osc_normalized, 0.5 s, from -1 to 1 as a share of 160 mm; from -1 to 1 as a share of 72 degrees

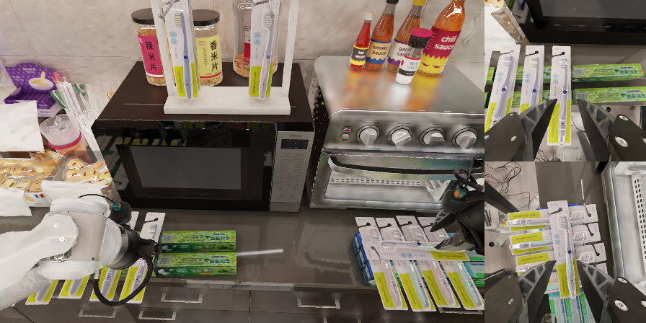R 480 -448 127, 12 25 -96, 99 -11 9, 34. L 418 206 100, 45 -2 -89, 3 -100 3, 34. Camera 82 -42 696, 74 5 -68, 6 -100 0

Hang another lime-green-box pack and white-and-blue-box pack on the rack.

[0.084, -0.021, -0.155, 0.001, 0.000, 0.122, 0.12, 0.001, 0.026, -0.159, 0.012, 0.000, 0.011, 0.09]
